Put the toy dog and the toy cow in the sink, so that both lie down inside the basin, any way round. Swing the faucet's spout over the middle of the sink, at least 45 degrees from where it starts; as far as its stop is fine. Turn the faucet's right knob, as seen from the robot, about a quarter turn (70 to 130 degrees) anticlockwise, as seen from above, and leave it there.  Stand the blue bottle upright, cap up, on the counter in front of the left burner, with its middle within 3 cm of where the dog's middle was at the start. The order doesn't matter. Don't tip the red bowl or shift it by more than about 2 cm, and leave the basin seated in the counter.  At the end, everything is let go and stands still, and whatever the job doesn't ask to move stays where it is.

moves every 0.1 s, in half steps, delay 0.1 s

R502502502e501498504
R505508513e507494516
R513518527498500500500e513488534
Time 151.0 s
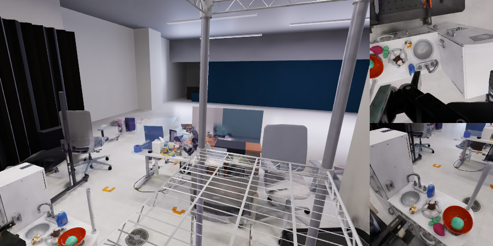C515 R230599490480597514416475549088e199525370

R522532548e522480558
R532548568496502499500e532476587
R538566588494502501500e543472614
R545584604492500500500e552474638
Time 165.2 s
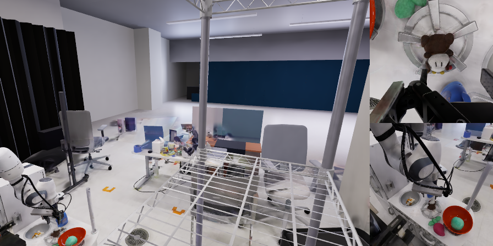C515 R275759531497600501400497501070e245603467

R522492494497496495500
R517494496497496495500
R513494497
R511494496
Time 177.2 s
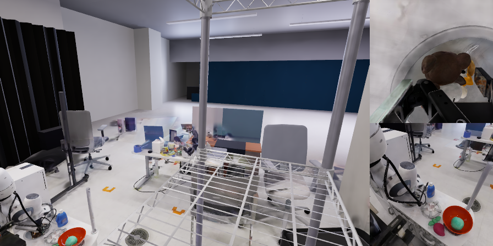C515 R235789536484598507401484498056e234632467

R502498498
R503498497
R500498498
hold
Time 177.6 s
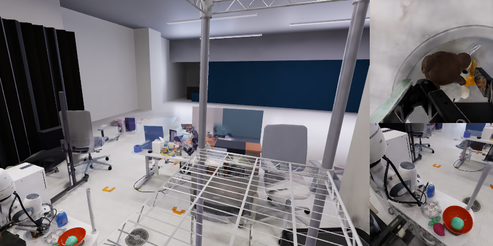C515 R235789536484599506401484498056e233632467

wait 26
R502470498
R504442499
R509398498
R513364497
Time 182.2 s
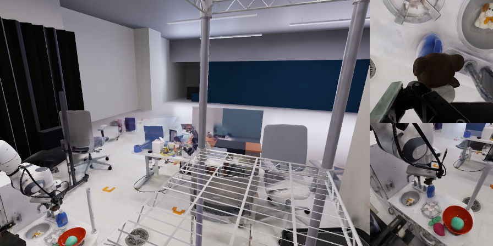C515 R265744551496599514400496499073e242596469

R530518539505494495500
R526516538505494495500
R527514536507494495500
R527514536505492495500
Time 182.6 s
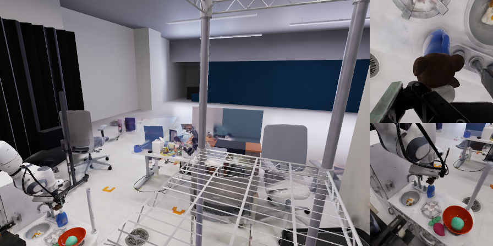C515 R267744553497599515400497499073e242597469

R525514534505492495500
R520516531505492495500
R514516528505494497500
R511518525505494497500
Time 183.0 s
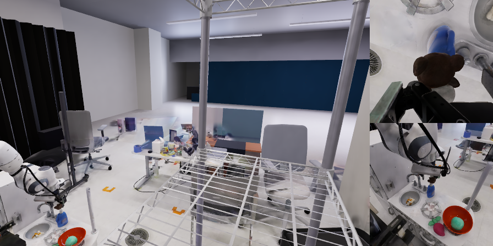C515 R269744554498599515400499498073e242598469

R511518523505494497500
R511516523505494497500
R511514525505494497500
R511506525505496497500
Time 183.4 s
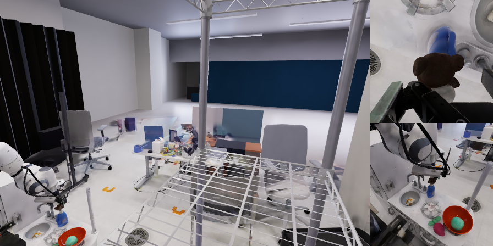C515 R269746554498599515400499496073e242600469

R511496525
R506492518
R502490511
R497494503
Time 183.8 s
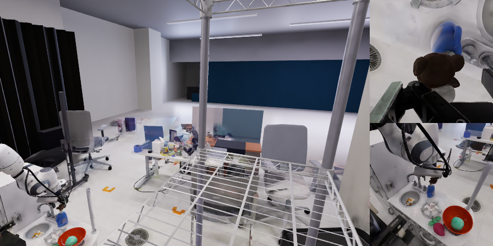C515 R271746557499598518400500495073e242603469

R497496497
R497498495
R497498493
R499498494
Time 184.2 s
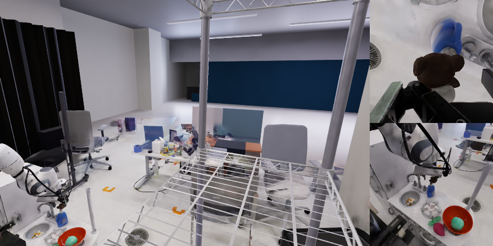C515 R271746558500598518400500495073e242603469

R499498494
R497498493
R497498495
R497498495
R497498495
R499498496
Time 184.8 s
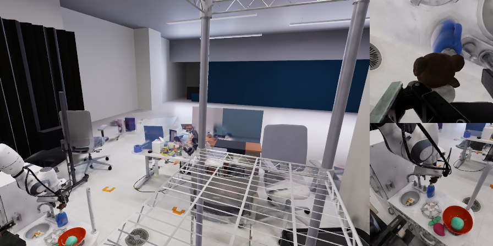C515 R271746558499598517400500495073e242603469

R499496496
R500496498
R500494500
R500494500
R500494500
hold
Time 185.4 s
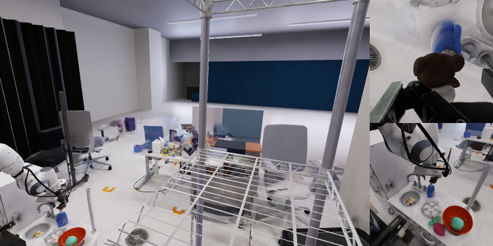C515 R271746557499598517400500495073e242602469

hold
hold
hold
hold
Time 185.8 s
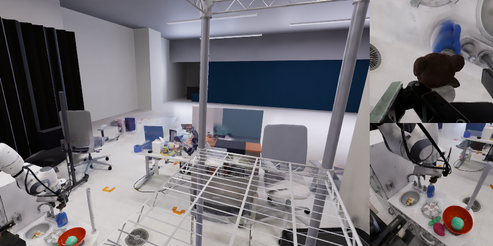C515 R270746557499599517400500495073e242602469

hold
R500530498
R503556497
R502556498
R503570505
R507572514
R508570520
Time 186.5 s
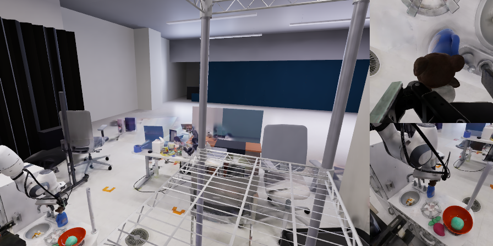C515 R270752554499599515400499496073e242606469

R509558523
R509554523
R508548522
R508544522
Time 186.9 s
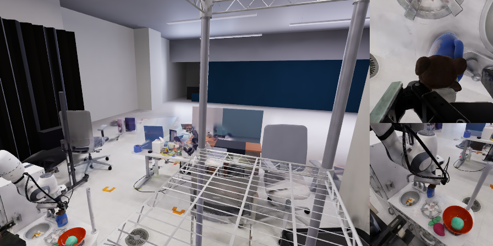C515 R270758554499599516400499496073e242612468

R506542520
R504542517
R505540515
R505538515
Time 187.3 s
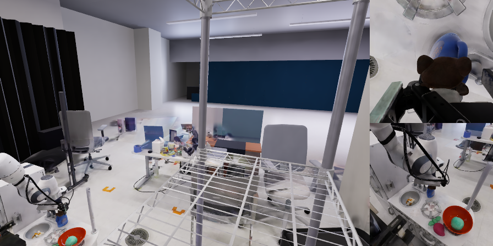C515 R270761555499599516400500496073e241616468

R505536513
R505530513
R505526513
R505522513
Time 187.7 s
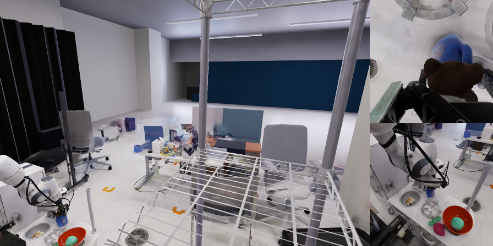C515 R270763555499599516400500496073e241619468

R503520513
R504518511502498500460
R504518511502498500460
R504516511502500500460
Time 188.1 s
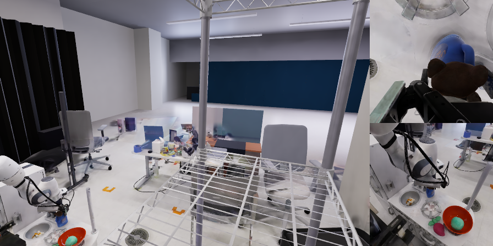C515 R270764555499599516400500496058e241620467

R504512511502500500460
R507512506502500498460
R507512504504500499460
R507512504504500499460
